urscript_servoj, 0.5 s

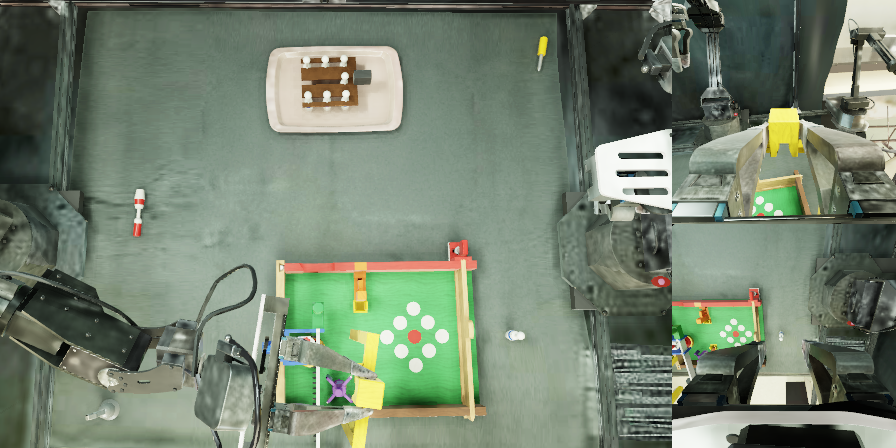R joints -2 -32 9 1 112 89, 0 -297 338, -1 0 -100, 0 -100 0, 35. L joints -27 -3 24 -49 -25 46, -176 -37 334, -15 -99 -7, -99 15 -1, 23. Camera -116 -4 858, 18 -2 -98, 0 -100 2
servoj([-0.0263, -0.5515, 0.1524, 0.0135, 1.9612, 1.5524]) # right
rq_move(78) # right
servoj([-0.4770, -0.0543, 0.4160, -0.8515, -0.4429, 0.7942]) # left
rq_move(138) # left

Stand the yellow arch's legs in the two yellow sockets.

rq_move(75) # right
servoj([-0.4575, 0.0611, 0.4941, -0.7639, -0.7166, 0.6359]) # left
rq_move(255) # left
